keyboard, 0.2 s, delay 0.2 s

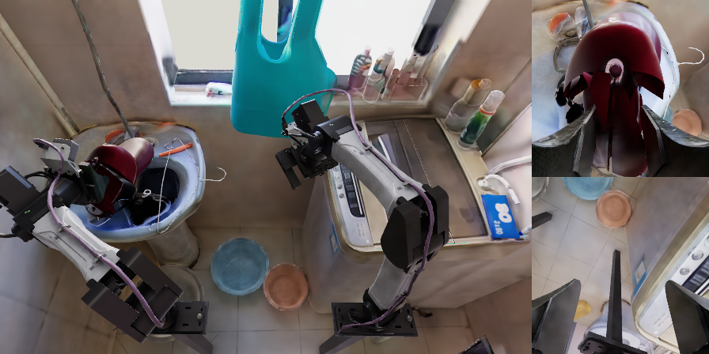R 123 713 492, -17 93 34, 86 -3 51, 87. L -408 636 433, 14 35 93, 99 -2 -14, 44. Camera 1664, 1 82 57, 100 -1 0

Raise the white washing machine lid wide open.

R> d25 f4 s9 k2 e4 l3 L> x44
